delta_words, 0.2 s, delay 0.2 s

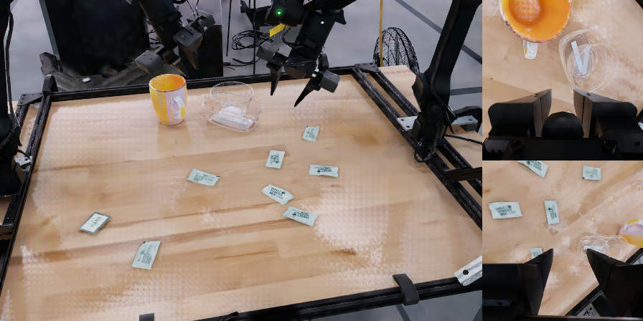R 96 496 869, -34 94 -3, -89 -31 33, 52. L -112 445 898, 31 93 18, 69 -36 63, 23. Camera 616, 0 61 79, 100 0 0

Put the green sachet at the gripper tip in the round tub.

R left 22 down 81 near 71 tipnear 6 ccw 7 tipright 16 open 1 L right 0 open 1
